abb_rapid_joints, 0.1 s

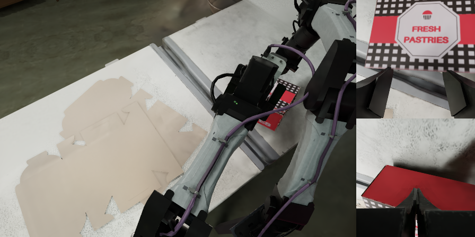R joints -46 130 115 -69 -9 24, 333 -511 82, 18 5 -98, -92 -36 -18, 0. L joints -64 146 137 -27 3 2, 287 -369 123, 31 -74 -59, -92 -39 -1, 78. Camera 99 -1 685, 39 -25 -89, -54 -84 0
T_ROB_R: MoveAbsJ [-45.5,130.4,114.8,-69.2,-9.0,23.8], vmax, fine, tool0;
T_ROB_R: g_MoveTo 0.0;
T_ROB_L: MoveAbsJ [-63.6,146.5,137.1,-27.3,2.6,2.2], vmax, fine, tool0;
T_ROB_L: g_MoveTo 77.7;

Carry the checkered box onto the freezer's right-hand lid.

T_ROB_R: MoveAbsJ [-45.8,130.7,114.5,-70.0,-9.1,24.0], vmax, fine, tool0;
T_ROB_L: MoveAbsJ [-64.9,147.6,136.8,-28.8,2.9,2.3], vmax, fine, tool0;
T_ROB_L: g_MoveTo 77.8;
